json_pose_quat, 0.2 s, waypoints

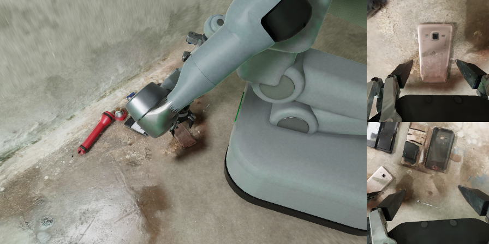R 276 -156 128, 28 6 -96, 18 -98 0, 101. L 253 54 28, 1 -1 -100, -64 -77 0, 83. Camera 3 780 1019, 20 -61 -77, -95 -32 0
{"right": {"position": [0.276, -0.156, 0.128], "rotation": [0.015, -0.985, -0.088, -0.145], "gripper": 0.101}, "left": {"position": [0.253, 0.054, 0.028], "rotation": [0.002, 0.941, -0.339, 0.005], "gripper": 0.083}}

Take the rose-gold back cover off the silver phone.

{"right": {"position": [0.277, -0.157, 0.128], "rotation": [0.015, -0.985, -0.086, -0.151]}, "left": {"position": [0.251, 0.055, 0.014], "rotation": [0.004, 0.941, -0.339, 0.001], "gripper": 0.081}}
